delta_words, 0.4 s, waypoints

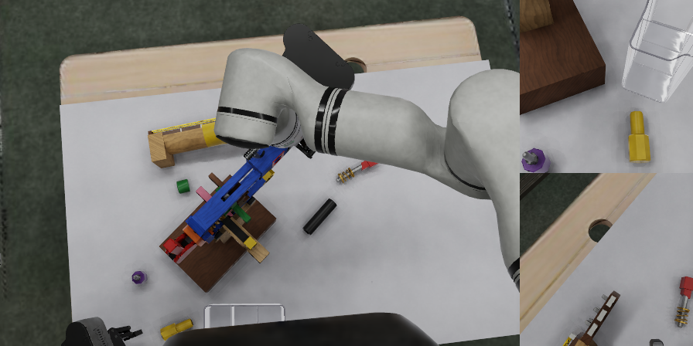R 58 829 222, 21 96 19, 72 -2 -70, 10. L -195 964 -98, 40 90 16, 40 -1 -92, 38. Camera 1018, 0 98 19, 100 0 0

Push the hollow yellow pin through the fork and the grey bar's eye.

R left 3 down 1 near 2 tipleft 1 close 10 L right 23 down 16 away 12 cw 1 open 1
